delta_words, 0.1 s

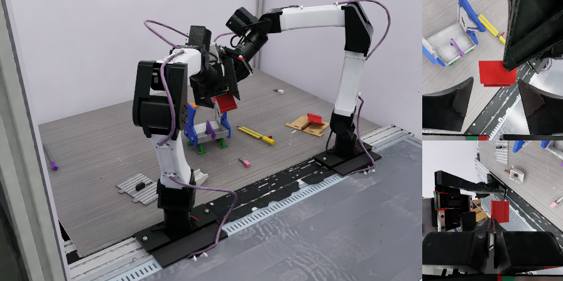R 49 499 1187, -65 55 -53, 44 83 34, 3. L 40 533 1150, 41 61 68, 90 -41 -18, 80. Camera 745, 0 50 86, 100 0 0

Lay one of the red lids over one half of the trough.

R left 1 down 2 away 2 tipaway 1 cw 1 close 3 L left 12 up 13 near 21 tipnear 1 open 1
